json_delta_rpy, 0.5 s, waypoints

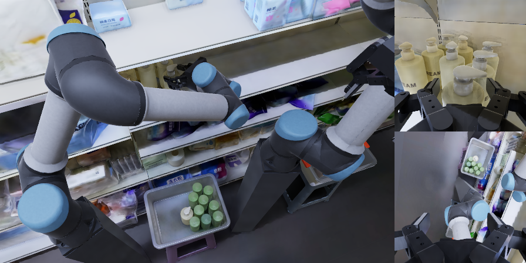R -196 -268 602, 10 -2 -99, 96 27 9, 85. L 414 -96 147, 81 51 -28, 54 -84 0, 70. Camera -327 66 939, 49 -17 -85, -34 -94 0

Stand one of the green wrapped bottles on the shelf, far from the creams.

{"right": {"position": {"x": 0.0, "y": 0.1, "z": 0.2}, "rotation": {"roll": 0.1, "pitch": 0.1, "yaw": 0.0}}, "left": {"position": {"x": -29.4, "y": -18.0, "z": 5.9}, "rotation": {"roll": 0.1, "pitch": 0.0, "yaw": 0.0}}}
